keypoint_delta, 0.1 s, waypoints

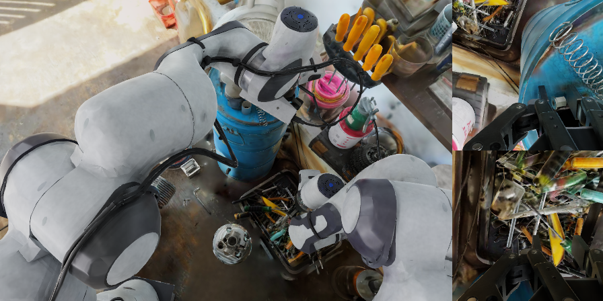R 244 1064 200, -3 100 4, -73 0 -69, 39. L 131 733 424, 2 100 4, -82 0 57, 27. Camera 1286, -1 93 37, 100 1 0

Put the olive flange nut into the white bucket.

R500501500497500497504500503 L502501502521500484477500516
